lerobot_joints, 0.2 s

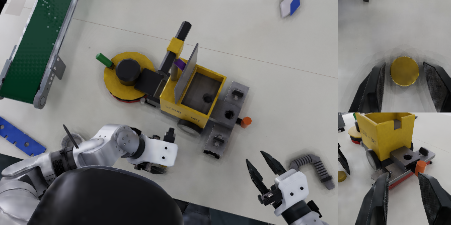R joints 28 -49 -6 -13 40 -12 41, 208 -186 127, 71 65 -27, 67 -74 0, 30. L joints -25 31 -48 -18 10 45 -52, 176 -7 12, -1 -58 -82, -100 1 1, 42. Camera 83 -36 761, 27 7 -96, 24 -97 0
{"right_j1.pos": 27.9, "right_j2.pos": -49.5, "right_j3.pos": -6.4, "right_j4.pos": -12.8, "right_j5.pos": 40.0, "right_j6.pos": -12.3, "right_j7.pos": 40.7, "right_grip.pos": 37, "left_j1.pos": -24.6, "left_j2.pos": 31.1, "left_j3.pos": -48.3, "left_j4.pos": -18.1, "left_j5.pos": 9.8, "left_j6.pos": 45.5, "left_j7.pos": -52.2, "left_grip.pos": 51}

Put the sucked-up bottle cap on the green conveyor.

{"right_j1.pos": 27.9, "right_j2.pos": -49.5, "right_j3.pos": -6.4, "right_j4.pos": -12.8, "right_j5.pos": 40.0, "right_j6.pos": -12.3, "right_j7.pos": 40.7, "right_grip.pos": 36, "left_j1.pos": -24.7, "left_j2.pos": 31.2, "left_j3.pos": -48.5, "left_j4.pos": -17.6, "left_j5.pos": 9.9, "left_j6.pos": 45.5, "left_j7.pos": -52.0, "left_grip.pos": 24}
